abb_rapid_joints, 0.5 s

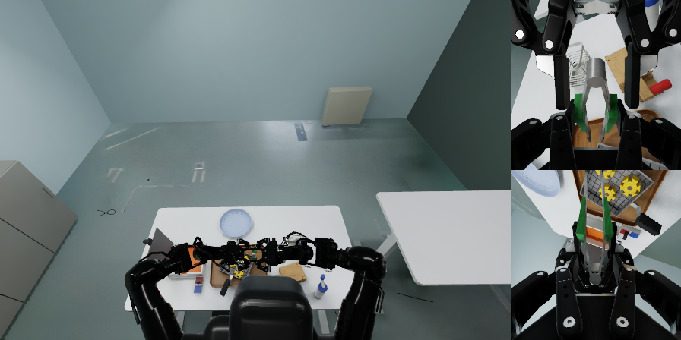R joints 104 -29 -29 98 -107 -4 9, 370 27 244, 24 76 -60, -93 0 -37, 48. L joints -81 37 13 -89 122 6 -21, 388 22 203, 22 -78 -58, -93 2 -37, 44. Camera -54 -2 1239, 69 1 -72, 0 -100 -2
T_ROB_R: MoveAbsJ [103.9,-28.8,-29.0,98.0,-107.3,-3.7,8.8], vmax, fine, tool0;
T_ROB_R: g_MoveTo 48.1;
T_ROB_L: MoveAbsJ [-81.4,37.2,12.8,-88.8,122.2,6.4,-21.5], vmax, fine, tool0;
T_ROB_L: g_MoveTo 44.5;

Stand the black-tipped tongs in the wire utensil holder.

T_ROB_R: MoveAbsJ [103.7,-28.6,-29.0,97.9,-107.6,-3.8,8.2], vmax, fine, tool0;
T_ROB_R: g_MoveTo 0.0;
T_ROB_L: MoveAbsJ [-81.4,37.2,12.8,-88.8,122.2,6.4,-21.4], vmax, fine, tool0;
T_ROB_L: g_MoveTo 32.8;
